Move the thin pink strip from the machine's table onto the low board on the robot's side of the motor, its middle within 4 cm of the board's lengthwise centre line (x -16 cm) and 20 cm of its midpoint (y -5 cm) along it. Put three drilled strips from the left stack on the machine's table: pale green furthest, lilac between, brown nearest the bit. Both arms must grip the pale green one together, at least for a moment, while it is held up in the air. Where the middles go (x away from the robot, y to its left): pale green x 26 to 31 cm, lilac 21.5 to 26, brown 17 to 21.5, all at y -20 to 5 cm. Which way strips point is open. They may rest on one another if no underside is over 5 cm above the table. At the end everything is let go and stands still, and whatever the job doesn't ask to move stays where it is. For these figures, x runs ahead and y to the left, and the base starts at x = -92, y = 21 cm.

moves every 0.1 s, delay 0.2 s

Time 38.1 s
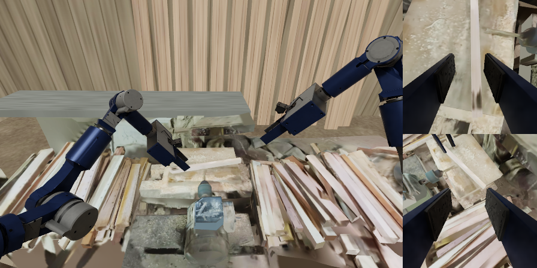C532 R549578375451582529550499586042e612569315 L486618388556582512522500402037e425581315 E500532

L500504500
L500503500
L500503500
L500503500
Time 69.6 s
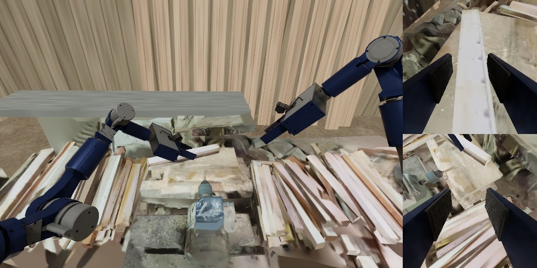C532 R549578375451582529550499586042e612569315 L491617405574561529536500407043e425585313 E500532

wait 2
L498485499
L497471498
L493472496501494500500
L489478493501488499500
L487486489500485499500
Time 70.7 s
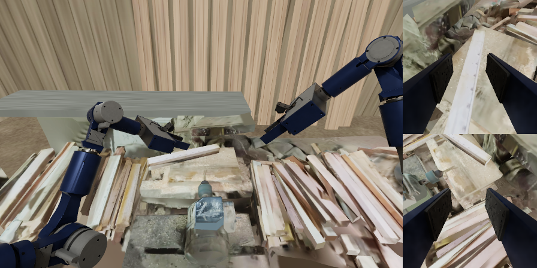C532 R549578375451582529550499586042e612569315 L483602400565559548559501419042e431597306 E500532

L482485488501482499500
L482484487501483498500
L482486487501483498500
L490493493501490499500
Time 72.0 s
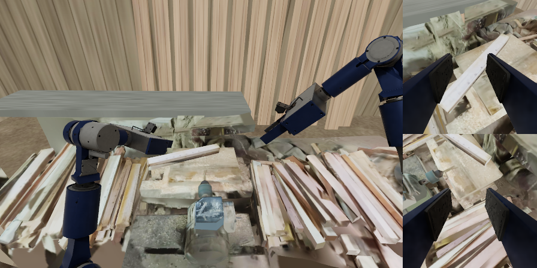C532 R549578375451582529550499586042e612569315 L466596391537557573589502454042e441609292 E500532

L443528465499479503500e488531468
L442527459499478501500e487531463
L445525456499479499500e487527463
L450522455499481498500e488523463
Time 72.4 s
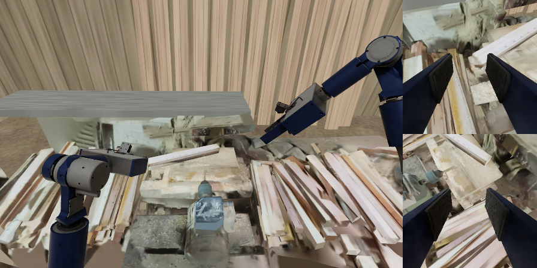C532 R549578375451582529550499586042e612569315 L443606379512559580598505482042e436621281 E500532

L459518459499484497500e490518468
L470513467499488497500e493512475
L482509480499493498500e496507485
L493504493e498502494
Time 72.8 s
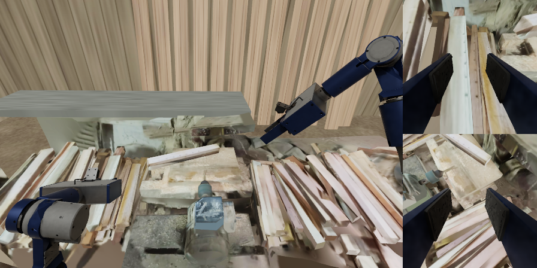C532 R547584377451582529551499586042e610575317 L421621363493560580600501508042e429637269 E500532

L499501499
hold
hold
hold
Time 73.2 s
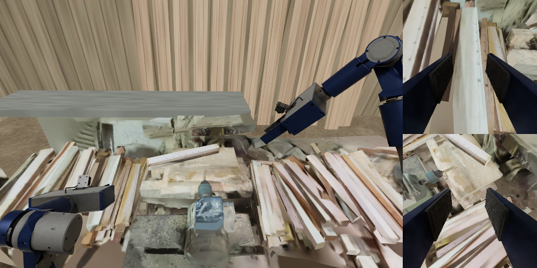C532 R547584377451582529551499586042e610575317 L418622360490560579599500513042e428638266 E500532

L499502499500500500516
L500503499500500500516
L500503499
L499503500
L499504500
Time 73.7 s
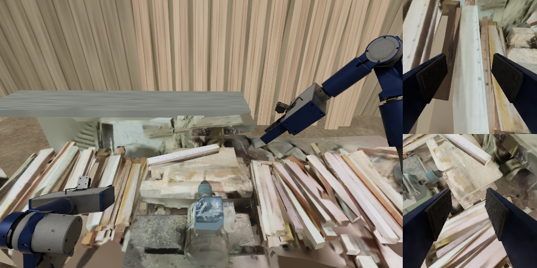C532 R547584377451582529551499586042e610575317 L418623359490560579599500513058e428639265 E500532

L500503499
L500503499
L500504500
L500503500
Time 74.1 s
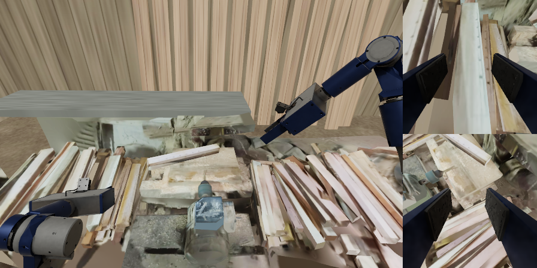C532 R547584377451582529551499586042e610575317 L418625359490560579599500513058e427639263 E500532

L500503500
L500504500
L500503500
L500503500
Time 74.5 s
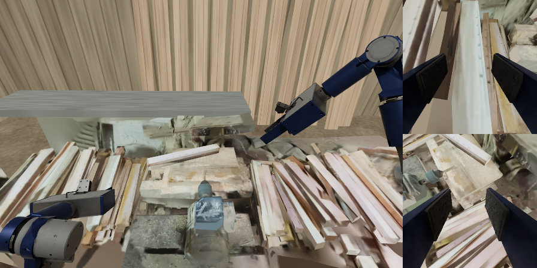C532 R547584377451582529551499586042e610575317 L418626359490560579599500513058e426640261 E500532

L500504500
L500503500
L500503500
L500504500
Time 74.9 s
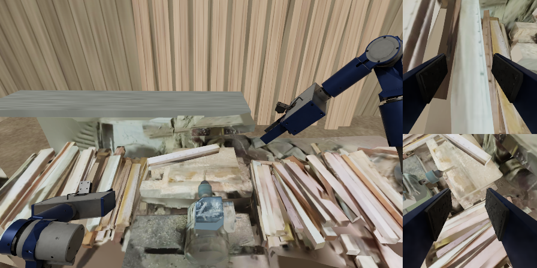C532 R547584377451582529551499586042e610575317 L418627359490560579599500513058e426640260 E500532

L500503500
L501503500
L501504500
L500503500
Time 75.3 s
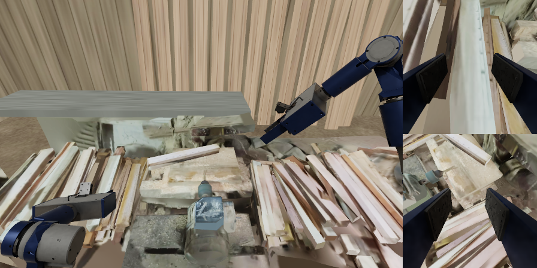C532 R547584377451582529551499586042e610575317 L418629359490560579599500513058e425641259 E500532

hold
hold
hold
hold
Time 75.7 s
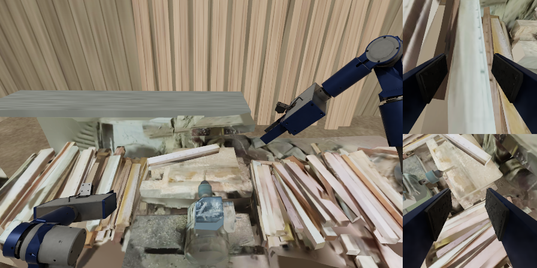C532 R547584377451582529551499586042e610575317 L418629359490560580599500513058e425641258 E500532

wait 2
L500500500500500500460
L500500500500500500460
L500500500500500500460
L500500500500500500460
L500500500500500500460
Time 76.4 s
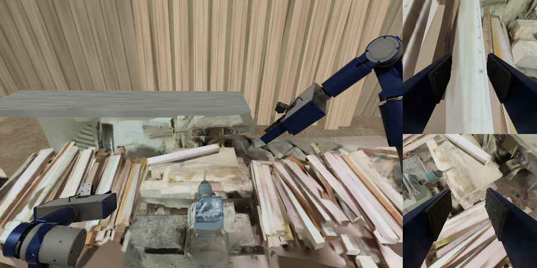C532 R547584377451582529551499586042e610575317 L418629359490560580599500513043e425641258 E500532

L501485500
L501471500
L507467503501503500490
L514468504501507501490
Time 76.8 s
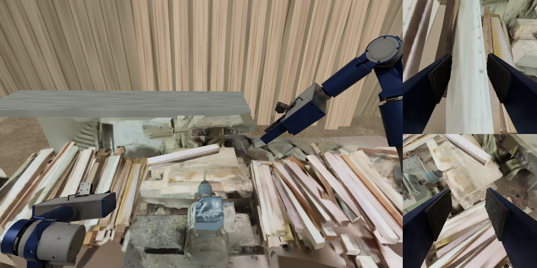C532 R547584377451582529551499586042e610575317 L418626359490561578599500513043e426640261 E500532

L514476504502512502490
L512486504502516503490
L514489503502518503490
L517487504502518503490
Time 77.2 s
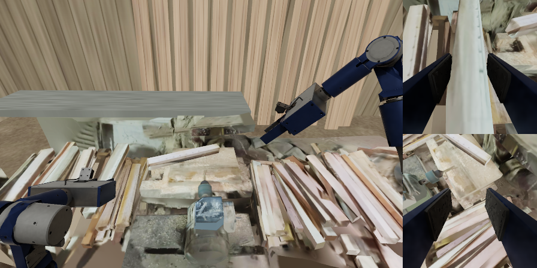C532 R547584377451582529551499586042e610575317 L423615360500560580600503498043e429635273 E500532

L518486504502518503490
L519486504502518503490
L519486505502517503490
L519486505502517503490e499488519
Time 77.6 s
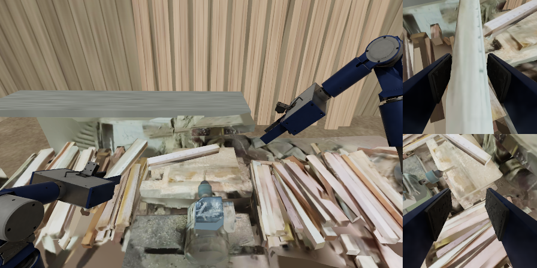C532 R547584377451582529551499586042e610575317 L430610361519558579595508471043e424632280 E500532

L519486504502518503490e499486519
L519486504502518503490
L519486504502518503490
L518486503502518503490
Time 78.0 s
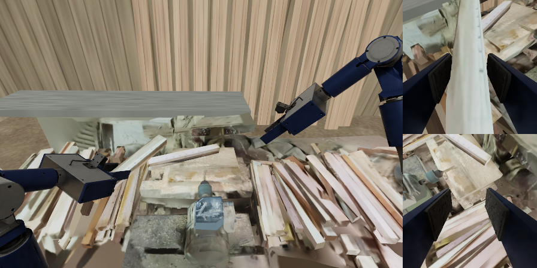C532 R547584377451582529551499586042e610575317 L439605363537558573584513447043e423627289 E500532

L518486504502517503490
L519486504502517503490
L519486503502518503490
L518486503502518503490
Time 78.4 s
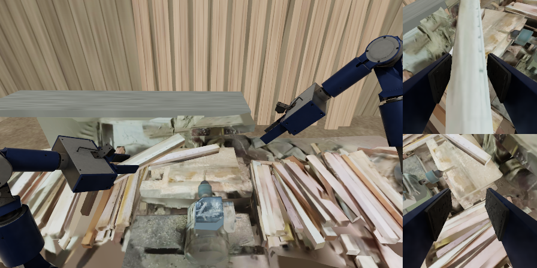C532 R547584377451582529551499586042e610575317 L447600364553558562565518427043e419621297 E500532

L518486504502518503490
L518487504502518503490
L518486503502517503490
L518486503502517503490
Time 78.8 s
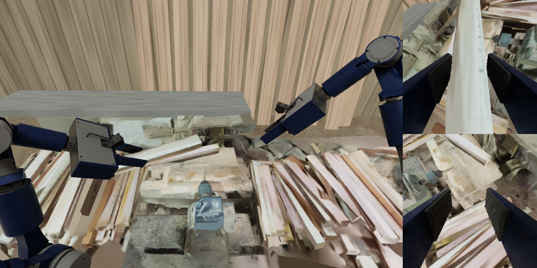C532 R547584377451582529551499586042e610575317 L455594366565560546541523412043e417613304 E500532

L510492502501510501490
L502496501
hold
hold
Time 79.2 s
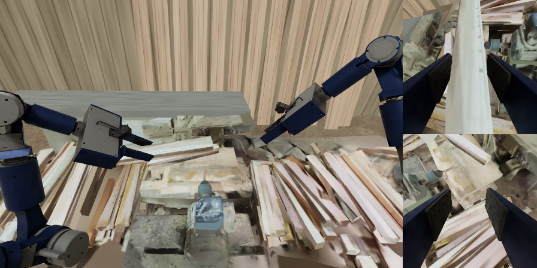C532 R547584377451582529551499586042e609575317 L460590367571561535524526406043e415606309 E500532

hold
R494499500500498500500e497498501
R477498500501492501500e489494503
R456496499503484502500e479490506
R438494497505479502500e469485507
R426494494506477502500e462481506
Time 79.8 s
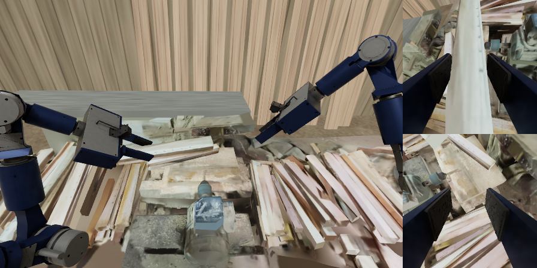C532 R540583377448581526543499590042e606573318 L460590367571561535524526406043e415606310 E500532

R420496491507476502500e458477504
R421498488508476501500e457476501
R426501487509478500500e457475498
R436503487509481499500e461477495
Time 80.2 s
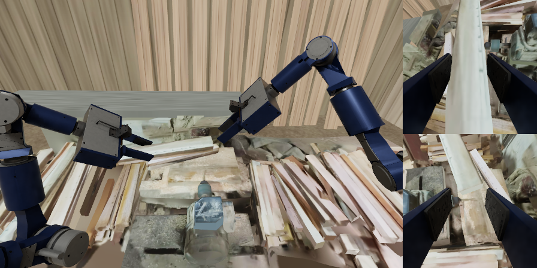C532 R508582375439578513508490599042e590565320 L460590367571561535524526406043e415606310 E500532

R449505489509485498500e467481494
R462504491507489499500e475486494
R479503495504494499500e486492496
R492501498e495496498
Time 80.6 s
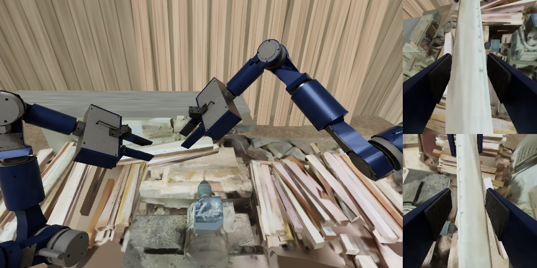C532 R483583370437578507482477596042e575556319 L460590367571561535524526406043e415606310 E500532

R498500500
hold
hold
hold
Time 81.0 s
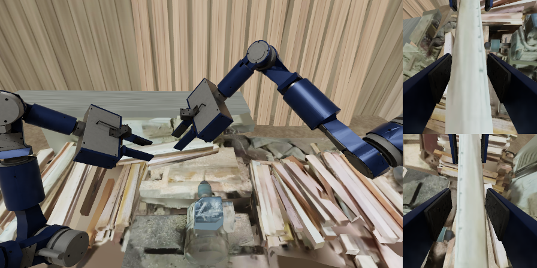C532 R480584369438578507478475594042e572554318 L460590367571561535524526406043e415606310 E500532

R498502501501500500525
R497504502501500500525
R497505502500500500506
R498503501
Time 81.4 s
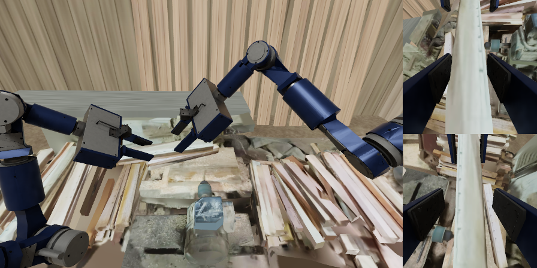C532 R479584370438578507479474594063e572554318 L460590367571561535524526406043e415606310 E500532

R499504500
R499505501
R500505502
R500504501
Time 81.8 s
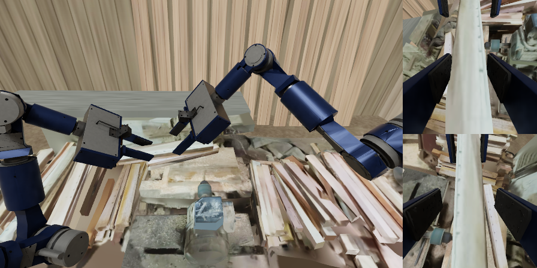C532 R478585370438578507478474594066e571555318 L460590367571561535524526406043e415606310 E500532

R500504501
R500504501
R500503501
R500503501
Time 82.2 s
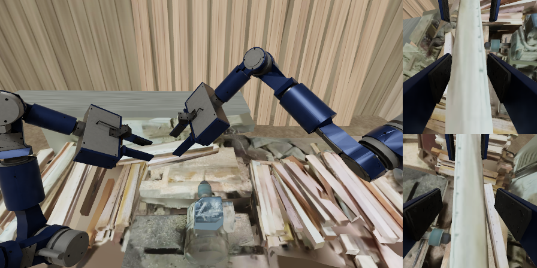C532 R478587370438578507478474594066e571556318 L460590367571561535524526406043e415606310 E500532

R500504501
R500504501
R500504501
R500504501
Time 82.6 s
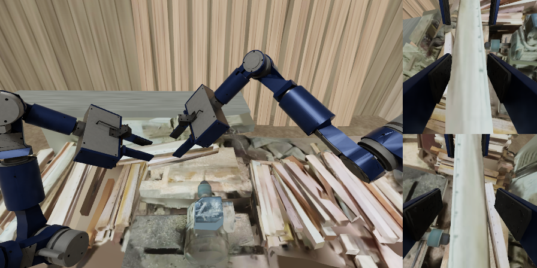C532 R478589371438578507478474594066e571557318 L460590367571561535524526406043e415606310 E500532

R500504501
R500503501
hold
hold
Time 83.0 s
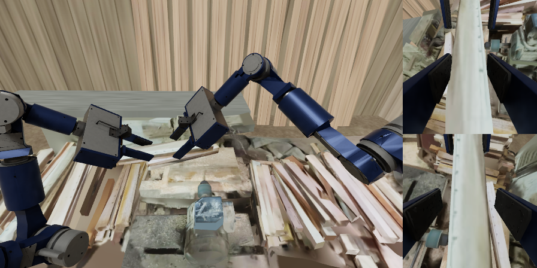C532 R478590371438578507478474594066e571557318 L460590367571561535524526406043e415606310 E500532

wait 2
R500500500500500500460
R500500500500500500460
R500500500500500500460
R500500500500500500460
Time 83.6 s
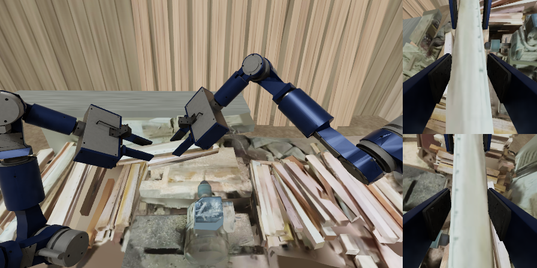C532 R478590371438578507478474594043e571558318 L460590367571561535524526406043e415606310 E500532

R501500500500500500460
hold
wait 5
R500500500500500500516
R500500500500500500516
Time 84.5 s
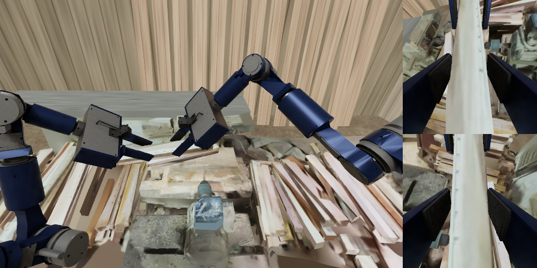C532 R478590371438578507478474594043e571558318 L460590367571561535524526406043e415606310 E500532

R500500500500500500511
hold
hold
hold
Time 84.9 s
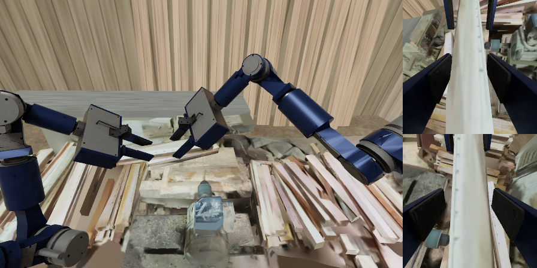C532 R478591371438578507478474594058e571557318 L460590367571561535524526406043e415606310 E500532

R501488497
R503476494
R515470494499501501500
R526469495498503501500
R535471498498505501500
R540474500498505501500
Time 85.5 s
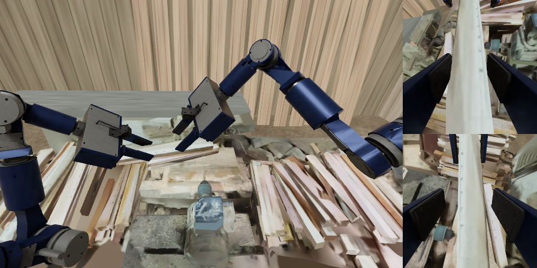C532 R482581369437578507480475595058e575554318 L460590367571561535524526406043e415606310 E500532

R542476501498505501500
R541475500497506502500
R541475499497506502500
R541475499498505501500
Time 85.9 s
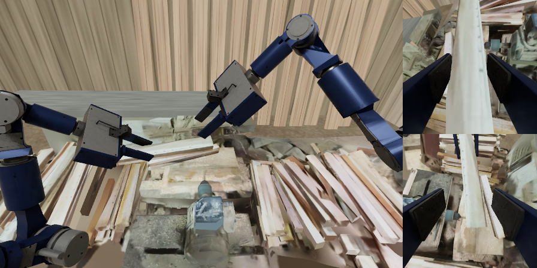C532 R499570369437577509488478597058e587552319 L460590367571561535524526406043e415606310 E500532

R537477500498504501500
R533479500498504501500
R518489500499503501500
R504497500
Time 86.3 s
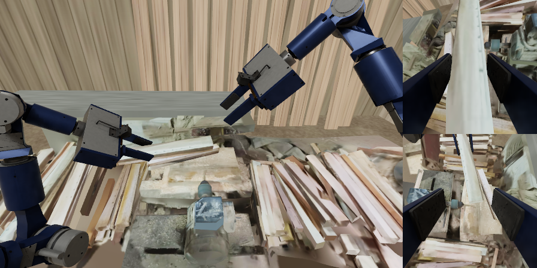C532 R515559368436576511495482598058e597548318 L460590367571561535524526406043e415606310 E500532

R500500500
hold
hold
L501500503e500499501
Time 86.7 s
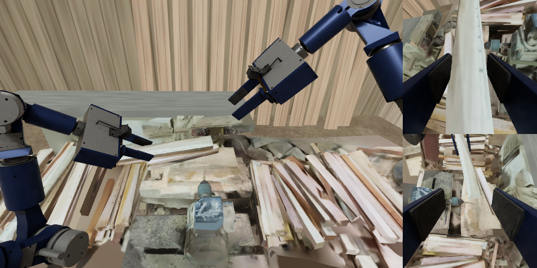C532 R519557368435575512497482598058e599547318 L460590367571561535524526406043e415606310 E500532

L503501511499499499490e501497502
L505501521498498498490e502494503
L507503531498498498490e503491505
L508506538497497498490e503489506
L508509542497496497490e503488506
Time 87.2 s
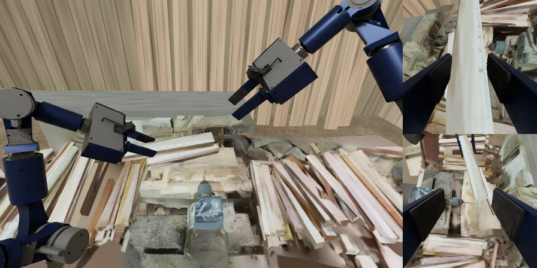C532 R519557368435575512497482598058e599547318 L462591374572560535526524406043e415604311 E500532

L508513545497496498490e504487506
L507519545497496499490e505485507
L506522542498496500490e505486506
L505526538498496501490e504486505
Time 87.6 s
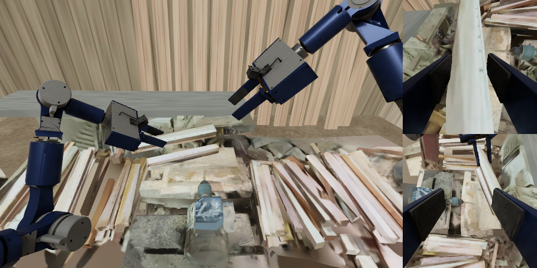C532 R519557368435575512497482598058e599547318 L466596392572559536532518407043e417599313 E500532

L505528532498497501490e504487505
L504525526498497501490e504488504
L503522519498498502490e503489503
L502517513e502492503
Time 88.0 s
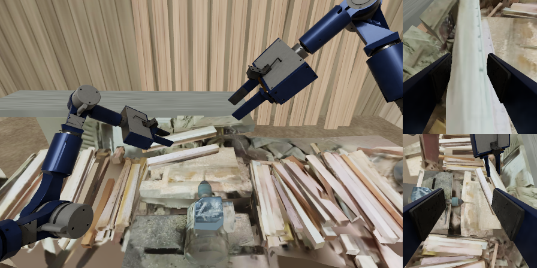C532 R519557368435575512497482598058e599547318 L468608408569561538536516408043e418593315 E500532

L501510507500499501490e501497501
L501503502e501500500
hold
hold
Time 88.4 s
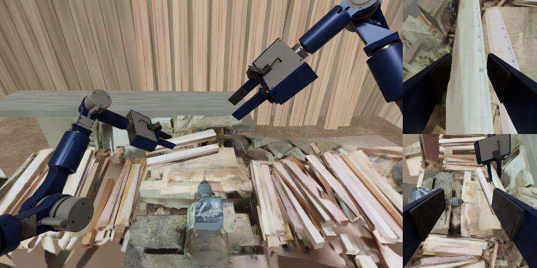C532 R519557368435575512497482598058e599547318 L469614413567563539538515409043e419590316 E500532

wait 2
L500502500
L500504500
L500503500
L500503500
L499504500
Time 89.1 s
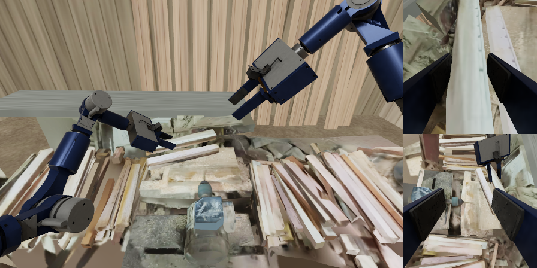C532 R519557368435575512497482598058e599547318 L469615413567563539538515409043e419591316 E500532

L500503500
L500503500
L500503500
L500503500
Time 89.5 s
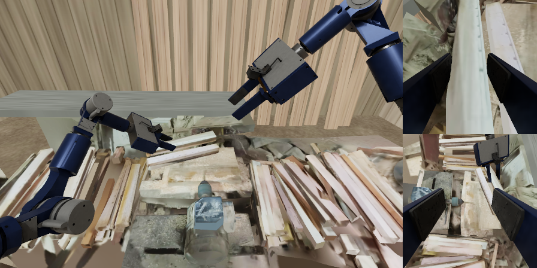C532 R519557368435575512497482598058e599547318 L469616412567563539538515409043e419592316 E500532

L500503500
L500503500
L500503500e494502501
L500503500e494502501
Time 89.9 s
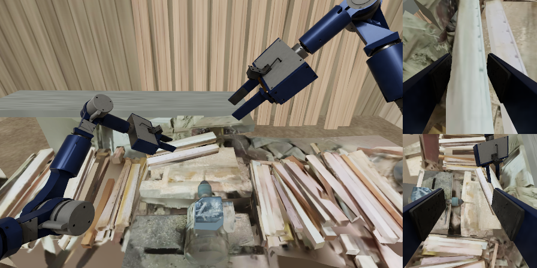C532 R519557368435575512497482598058e599547318 L469618412567563539538515409043e419592315 E500532

L499505500
L500503500
L500503500
L500504500
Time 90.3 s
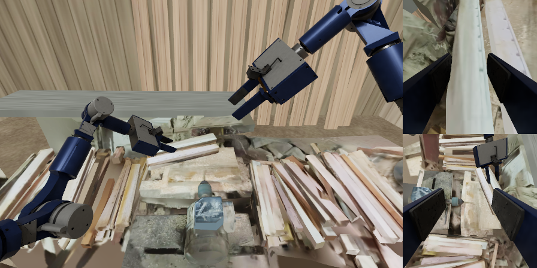C532 R519557368435575512497482598058e599547318 L469619412567563538538515409043e418593315 E500532

L500503500
L500503500
L500504500
L500503500
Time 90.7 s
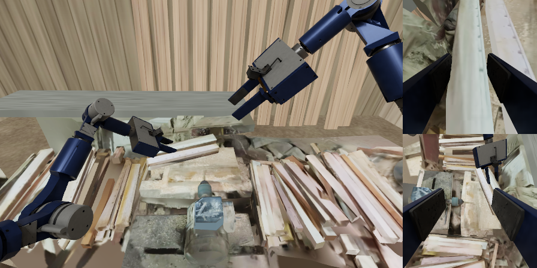C532 R519557368435575512497482598058e599547318 L469620412567563538538515409043e418594315 E500532

L500503500
L500504500
L500503500
L500503500
